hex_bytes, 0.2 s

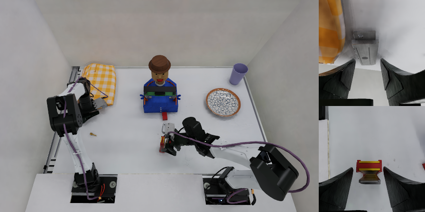R 3 846 313, -89 43 12, 14 2 99, 63. L -456 921 499, -18 98 -11, 51 0 -86, 55. Camera 935, -2 85 53, 100 2 0

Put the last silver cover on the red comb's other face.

7FB8037FC80080080053F8097FC810800800800702
